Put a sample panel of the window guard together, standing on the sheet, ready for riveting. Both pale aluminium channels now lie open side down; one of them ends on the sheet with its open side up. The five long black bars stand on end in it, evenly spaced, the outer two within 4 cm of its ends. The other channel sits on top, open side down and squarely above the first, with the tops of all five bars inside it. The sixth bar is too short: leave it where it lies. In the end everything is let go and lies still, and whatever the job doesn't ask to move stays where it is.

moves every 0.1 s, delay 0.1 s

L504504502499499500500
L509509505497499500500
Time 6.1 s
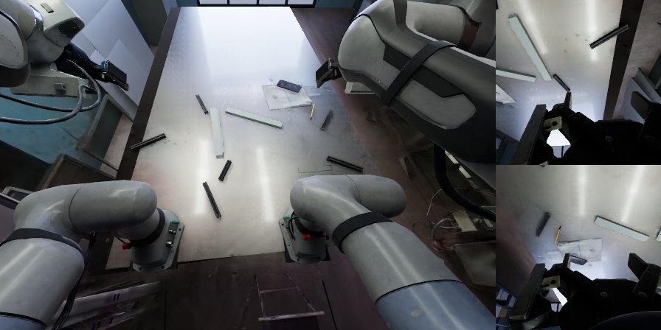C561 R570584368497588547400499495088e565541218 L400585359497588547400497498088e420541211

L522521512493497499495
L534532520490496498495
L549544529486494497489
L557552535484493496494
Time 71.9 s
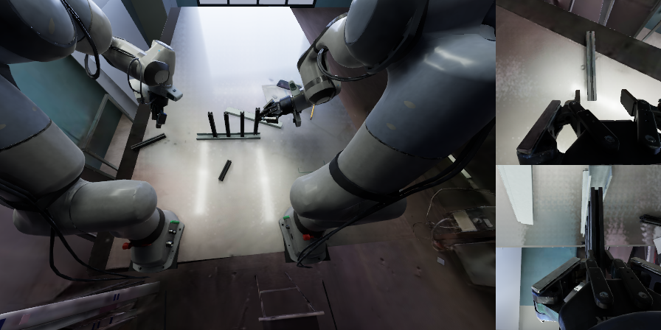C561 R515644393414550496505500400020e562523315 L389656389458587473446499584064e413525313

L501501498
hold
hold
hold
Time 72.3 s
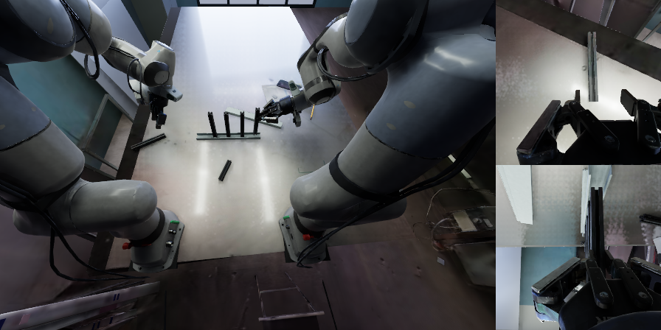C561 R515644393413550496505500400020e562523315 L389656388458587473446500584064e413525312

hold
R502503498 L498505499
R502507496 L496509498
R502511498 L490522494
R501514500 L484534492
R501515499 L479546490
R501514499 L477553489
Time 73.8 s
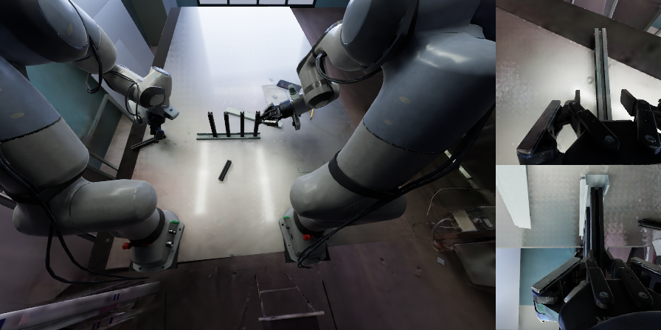C561 R515648392413549495505500400020e563524318 L380675381458586472446501584064e410529319

R500503500 L497508505
R500502500 L497508505
L497508504
L498507504
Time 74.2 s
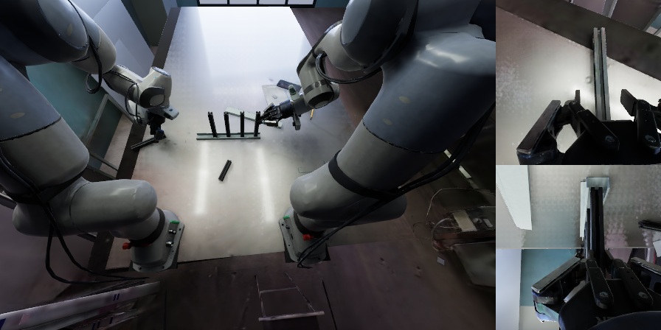C561 R516648392413550496505500400020e563524318 L379675381458587473446500584064e409530320

L499505503
L501502504
L502500503
L502499502
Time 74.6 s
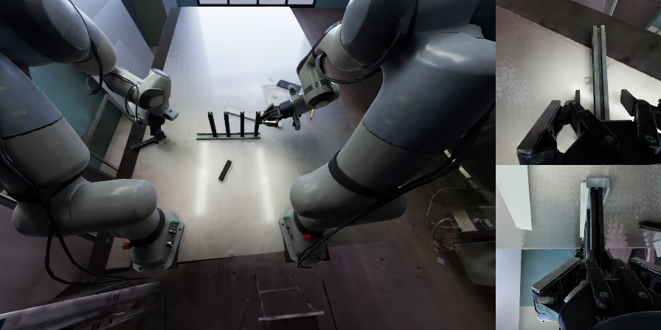C561 R516649392413550496505500400020e563524318 L379677382458587473446500584064e409531321

L501498500
L500498499
L499498498
L499498498
L499498498
L500498498
L500498499
L500498499
hold
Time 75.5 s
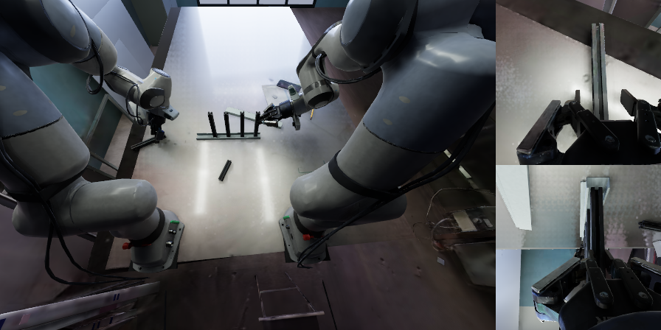C561 R515649392413550496505500400020e563524318 L379677382458587473446500584064e409531321

hold
hold
R500500500500500500540 L500499500500501500460
R500500500500500500540 L500499500500501500460
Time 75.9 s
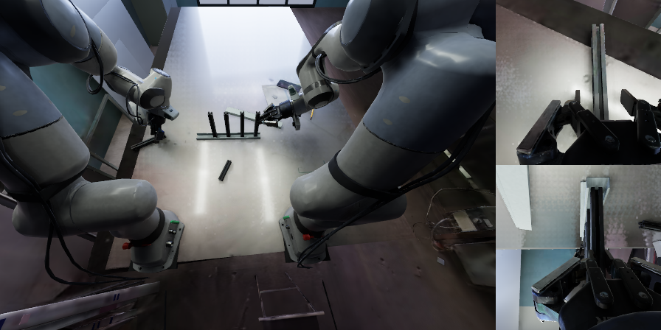C561 R515649392413550496505500400020e563524318 L379677382458587473446500584063e409531321

R500500500500500500540 L500499499500501500460
R500500500500500500539 L500499499500500500460
R505497500500500500527 L500499499500500500471
R510494500500500500513 L500499499500500500481
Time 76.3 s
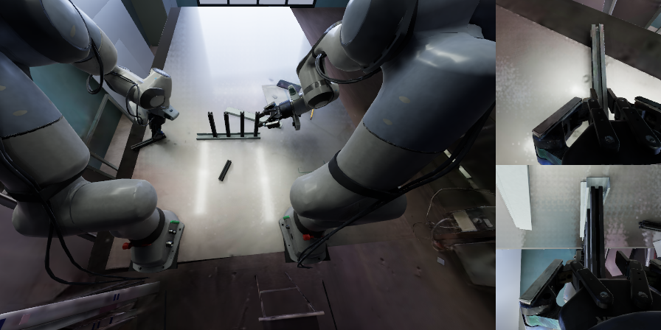C561 R515648392413550496505500400070e563524318 L379677382458587473446500584020e409531321

R524484502500501499500 L500493499500500500481
R537475503500501497500 L500487499500500500481
R548459508498502491500 L502471499500501498490
R553447511496503485500 L505457499501501497490
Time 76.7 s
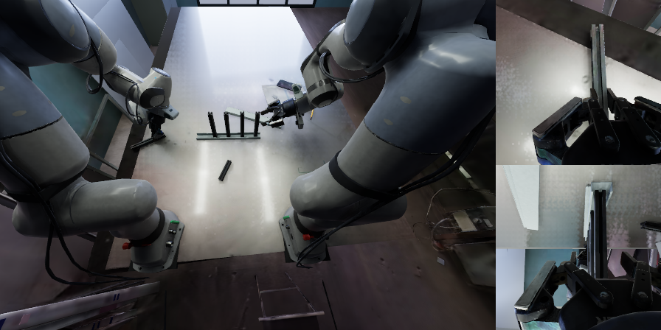C561 R523645395414552499502502400071e564522314 L379675383457586473446499584020e409529319

R549434518494506476500 L515444499503503489490
R544428524493509469500 L525436496504504482490
R534436527493511464506 L536436493507506473490
R525446529493512463506 L542438491509508468490
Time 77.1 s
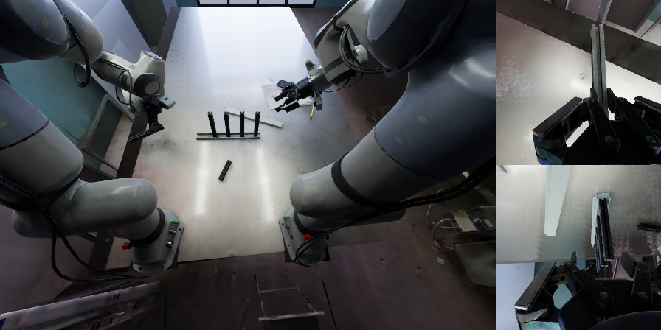C561 R536629402427569502495497400071e564518304 L383661385465591477448501586020e410524310

R507479530493512463506 L546442491511510465490
R494509532492512464500 L548446494513510464490
R479542533492511464500 L549451497513510463490
R470562535492511465500 L550454499513510463490
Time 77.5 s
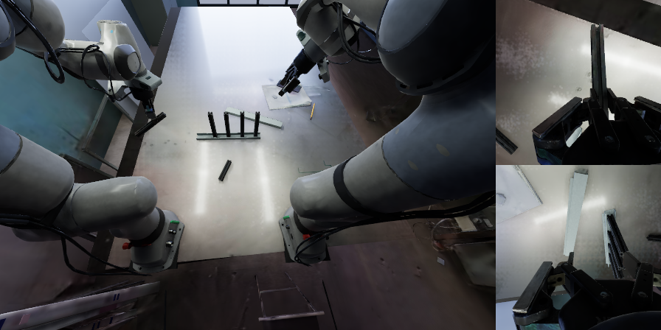C561 R537621411462592505479496402077e560517299 L398642384502599489460510591020e413516290

R468569536493510468500 L549464501513510463490
R470567537494510471500 L548472504514510463490
R481551532495508477500 L548484505514509462490
R490536528497506483500 L548493506514509462490
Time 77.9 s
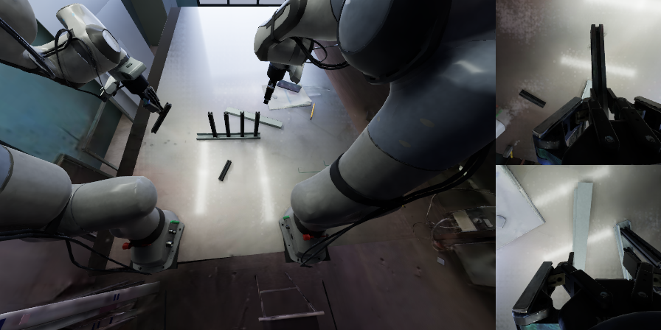C561 R525641418491600500469497405077e555521312 L414632384538593498475512596020e414514283

R501518521499504488500 L548499507514509462490
R509505515500503492500 L548502509514509462490
R512499509500502494500 L546506513513508464490
R513496505500501494500 L543509516512507466490
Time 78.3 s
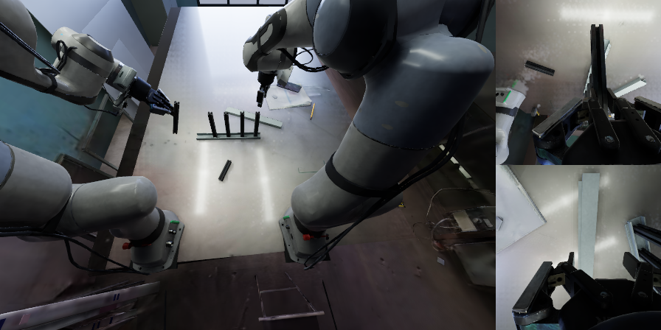C561 R522646422495600499467498406077e552525319 L427631382566575502488508599020e412515286

R512498503500501494500 L536516519510505472490
R511498502499501494500 L529521523509503478490
R508499501499501495500 L519525526507500485490
R504499501499500497500 L513527527505498491490
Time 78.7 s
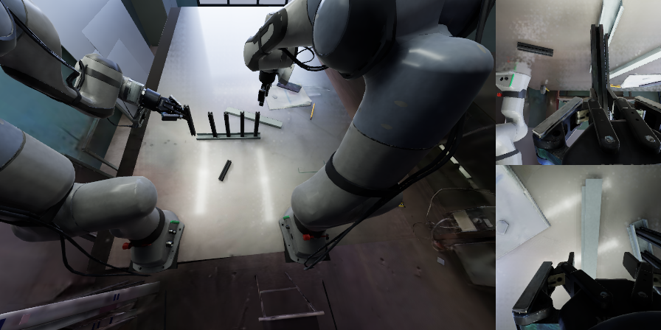C561 R524645423498600499466499406077e552526320 L439636382584555501497503600020e409518297

L508524525504498494490
L505519523503497496490
R500502501 L502513521503497497490
R500503501 L501509519503496498490
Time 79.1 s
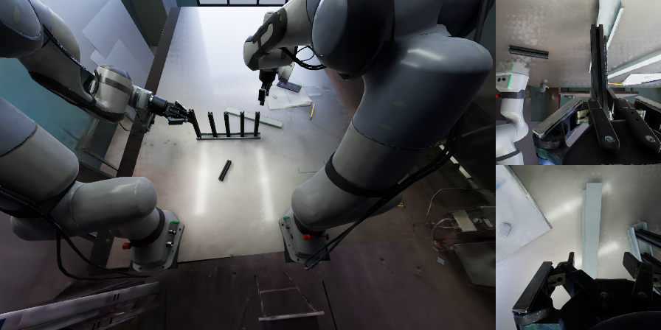C561 R525645423500600499466499406077e551526320 L442642385586551500499503600020e407521305

R500502501 L500505517504496498490
L500503516504496498490
L500503516504496499490
L500503516504496499490
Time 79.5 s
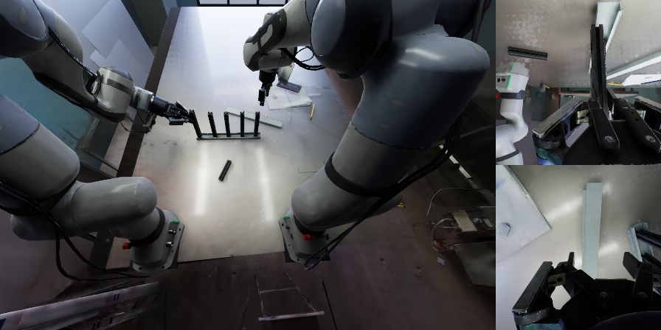C561 R525645423501600499466499406077e551526320 L442643385586550500499503600020e407522307

L500503516504496499490
L500504513503497499490
L499505509
L498504505
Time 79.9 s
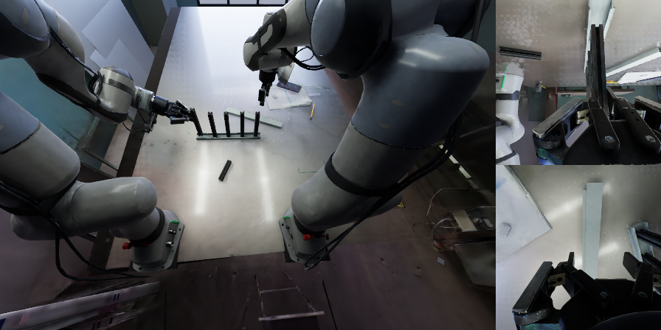C561 R525645424501600499466499406077e551526320 L442644388587549504496500600020e407523308

L498502502
hold
hold
L500498499
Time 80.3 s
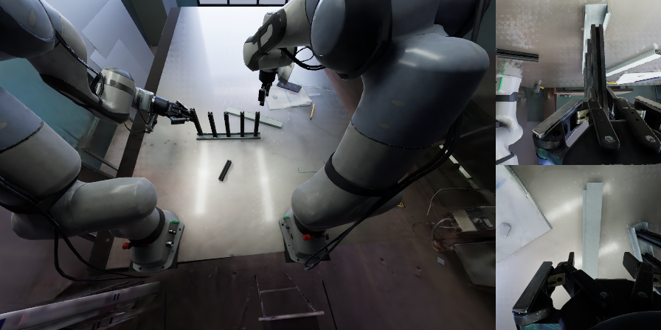C561 R525645424501600499466499406077e551526321 L442645389587549504496499600020e407523309

L501498499
L501498499
L501498499
L500498499
L500498499
L500498499
L500498499
R500505499 L500502497
R500510499 L500506495
R500524499 L500510497
R500538499 L499514499
R500554500 L499515499
R500565500 L499517499
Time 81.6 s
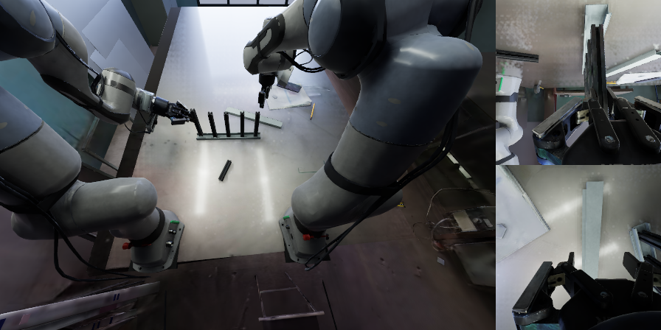C561 R525651423501600498466498406077e551528323 L442645389587549504496499600020e407523309

R500566500 L500514498
R500562500 L500512498
R500549500 L500509499
R500537501 L500507499
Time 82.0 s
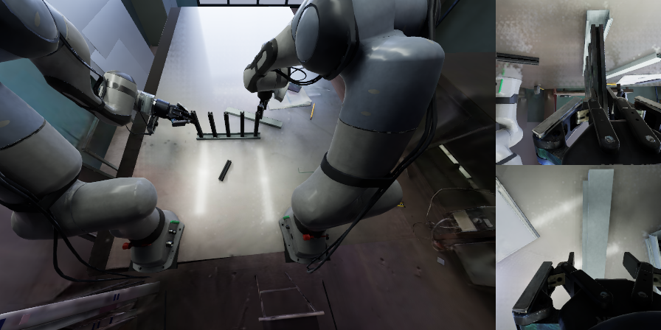C561 R525670423500600498466498406077e549534331 L442648389587549504496499600020e407524311

R500523502 L499507499
R500513503 L499507499
R500506503 L500506499
R500502503 L500505499
